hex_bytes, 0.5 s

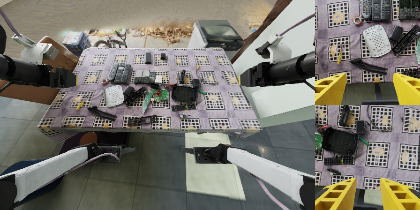R 337 265 223, -2 89 45, 100 -1 7, 32. L -354 264 222, 0 89 45, 100 2 -5, 66. Camera 555, -1 91 42, 100 1 0

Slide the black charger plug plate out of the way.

68D5D696582C77B446B2F67CA629916617DCAEC4ED
